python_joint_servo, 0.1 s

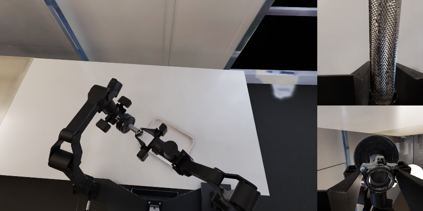R joints 55 99 35 55 -3 -176, 257 78 176, 53 83 -17, -83 54 8, 42. L joints -14 107 94 -78 7 -72, 327 198 144, -6 -11 -99, 85 -53 1, 18. Camera 58 -8 914, 43 2 -90, 7 -100 1
right.servo_j([0.960, 1.734, 0.607, 0.957, -0.045, -3.068])
right.gripper.move(0.042)
left.servo_j([-0.247, 1.869, 1.638, -1.370, 0.129, -1.257])
left.gripper.move(0.018)

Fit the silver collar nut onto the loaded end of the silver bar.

right.servo_j([0.956, 1.739, 0.607, 0.964, -0.061, -2.689])
right.gripper.move(0.000)
left.servo_j([-0.247, 1.850, 1.646, -1.370, 0.137, -1.258])
left.gripper.move(0.000)
